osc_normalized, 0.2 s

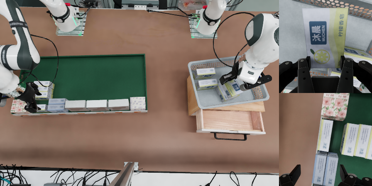R 658 -494 220, 7 -4 -100, -98 -19 -6, 81. L 551 477 303, 0 0 -100, 37 -93 0, 54. Camera 880 48 1071, -32 -1 -95, -2 100 0

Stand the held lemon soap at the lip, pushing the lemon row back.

[-0.139, 0.288, 0.125, -0.095, -0.088, 0.148, -0.83, -0.001, -0.066, 0.138, -0.031, 0.050, 0.042, 0.68]
